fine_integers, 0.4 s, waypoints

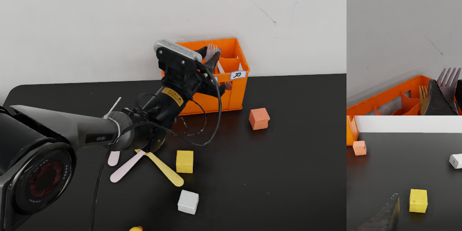R 170 -317 126, 92 -11 -38, -10 -99 5, 100. L 507 -28 180, 81 -59 6, -58 -81 -9, 23. Camera 18 38 558, 66 2 -75, -1 -100 -4
16995,-31697,12566,25323,-899,16892,9980,50654,-2771,18022,17935,-6755,19691,2347

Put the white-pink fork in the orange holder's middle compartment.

16998,-31700,12573,25320,-898,16894,9980,50683,-2590,16234,18395,-6902,19368,1936
